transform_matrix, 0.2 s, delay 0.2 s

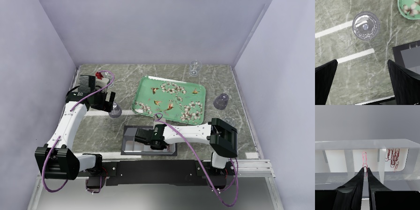R 113 -9 51, 40 -2 -92, -3 -100 1, 6. L 290 276 168, 54 -16 -83, -29 -96 -1, 86. Camera -178 6 948, 52 -1 -86, -1 -100 1
right matrix: 0.915 -0.032 0.401 0.113 -0.024 -0.999 -0.024 -0.009 0.402 0.012 -0.916 0.051; gripper: 0.006
left matrix: 0.787 -0.294 0.542 0.290 -0.249 -0.956 -0.156 0.276 0.564 -0.013 -0.826 0.168; gripper: 0.086

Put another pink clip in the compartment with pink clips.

right matrix: 0.915 -0.032 0.401 0.113 -0.024 -0.999 -0.023 -0.009 0.402 0.011 -0.916 0.052; gripper: 0.019
left matrix: 0.787 -0.295 0.542 0.290 -0.250 -0.956 -0.157 0.276 0.564 -0.012 -0.826 0.168
